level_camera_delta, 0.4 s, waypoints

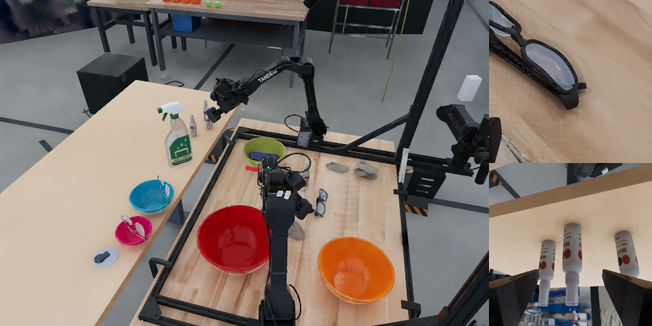R -134 846 1375, -58 71 41, -57 1 -82, 73. L 215 898 856, 75 63 19, 38 -18 -91, 79. Camera 981, 0 64 77, 100 0 0

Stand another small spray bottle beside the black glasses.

R500500500500500500501 L479476476526513481501
